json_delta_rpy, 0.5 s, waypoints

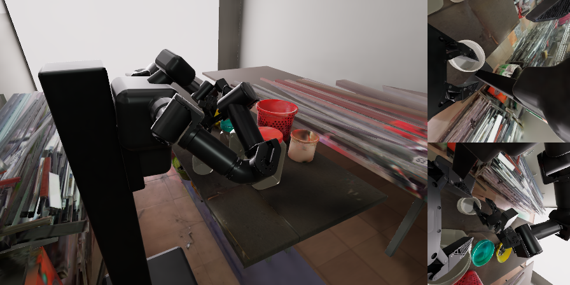R 284 48 283, -10 70 -71, 96 26 12, 103. L 197 117 148, -60 -39 -70, -64 76 12, 61. Camera -174 -873 762, 38 78 -50, 90 -43 1

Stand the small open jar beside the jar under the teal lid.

{"right": {"position": {"x": 0.0, "y": -0.1, "z": 0.2}, "rotation": {"roll": 0.5, "pitch": -0.1, "yaw": -0.2}}, "left": {"position": {"x": -0.8, "y": 0.9, "z": -24.2}, "rotation": {"roll": 0.2, "pitch": -0.1, "yaw": 0.0}, "grip": 0.58}}
